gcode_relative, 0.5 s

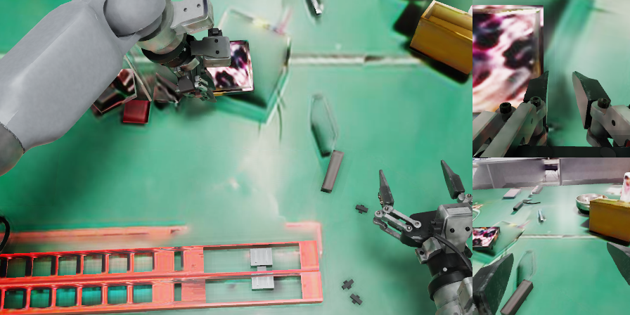R 428 -221 168, 96 13 -25, 15 -99 4, 88. L 610 73 51, 3 -35 -94, -100 -8 0, 23. Camera 116 32 991, 37 0 -93, 0 -100 0

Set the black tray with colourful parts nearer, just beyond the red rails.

T2 G91 G1 X8.7 Y-4.8 Z-6.9 A-0.1 B0.0 C0.1 S21.7
